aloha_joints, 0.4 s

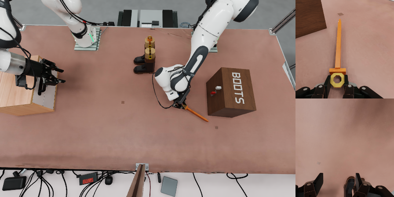R joints -16 0 12 -120 26 104 57, 489 -453 286, -19 44 -88, -94 -33 4, 66. L joints -28 43 -9 -104 65 122 -140, 576 293 16, 39 58 -71, 83 -56 0, 28. Camera 836 32 936, -32 -1 -95, -2 100 0
[-0.483, 0.752, -0.155, -1.819, 1.131, 2.123, -2.435, 0.32, -0.287, -0.001, 0.215, -2.086, 0.453, 1.824, 0.989, 0.74]

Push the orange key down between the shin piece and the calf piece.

[-0.482, 0.746, -0.155, -1.826, 1.131, 2.124, -2.436, 0.00, -0.287, -0.001, 0.215, -2.086, 0.453, 1.824, 0.989, 0.75]
